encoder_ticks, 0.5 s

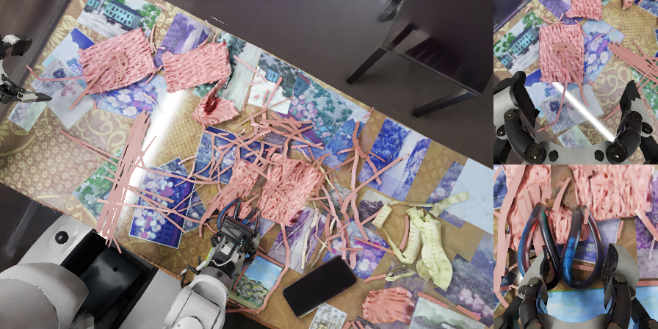R joints -104 -79 93 -113 -82 -5 45, 393 -270 24, 71 6 -70, 12 -99 3, 68. L joints 88 -72 -106 -120 49 -35 -71, 424 265 188, 63 -42 -65, -56 -83 -2, 105. Camera 493 -207 879, 4 3 -100, 59 -81 0
868,1144,3109,758,1119,1991,2557,68,3050,1231,844,680,2607,1652,1236,105

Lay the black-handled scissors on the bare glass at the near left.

869,1147,3121,675,1134,1994,2641,50,3050,1231,844,680,2607,1652,1236,105
